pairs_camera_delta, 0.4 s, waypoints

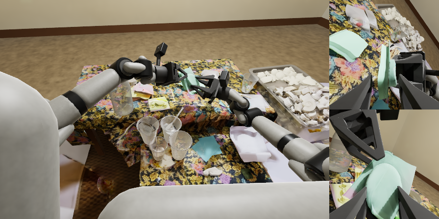R 121 -108 648, -92 -36 12, 38 -87 31, 37. L 66 -129 629, 80 -6 60, 60 -7 -80, 34. Base. Camera 631, 1 -69 -72

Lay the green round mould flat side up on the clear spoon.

R: grip=-6 | L: position x=+0 y=+0 z=+0 rotation rx=+0.0 ry=+0.1 rz=+0.0 grip=-17 | base forward=+0 left=+0 turn_left=+0.0
